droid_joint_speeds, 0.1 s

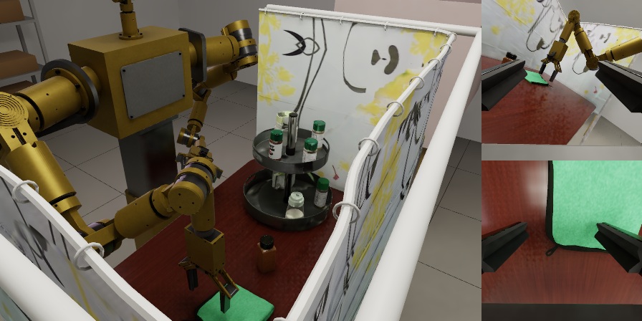R joints -45 75 79 -86 22 128 -63, 459 -262 39, 0 0 -100, 100 0 0, 91. L joints -30 -103 137 -100 28 -40 -4, 177 13 154, 67 -71 22, -72 -54 44, 91. Camera 888 -693 803, -52 68 -52, 79 61 0

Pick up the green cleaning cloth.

[0.00, 0.00, 0.00, 0.00, 0.00, 0.00, 0.00, 0.00, -0.41, -0.09, 0.04, -0.08, 0.25, 0.81, 0.46, 0.00]
